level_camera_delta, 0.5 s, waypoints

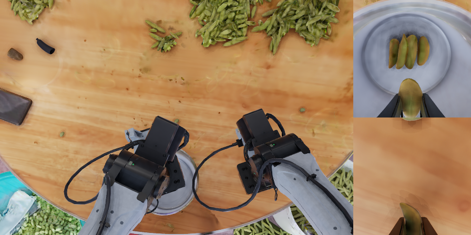R 141 810 74, 2 100 -6, 95 -1 30, 13. L -76 736 68, 5 100 8, 95 -7 30, 18. Camera 836, -6 96 27, 100 6 0

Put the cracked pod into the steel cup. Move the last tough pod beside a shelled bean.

R489503500505489503495 L507539511509507500497
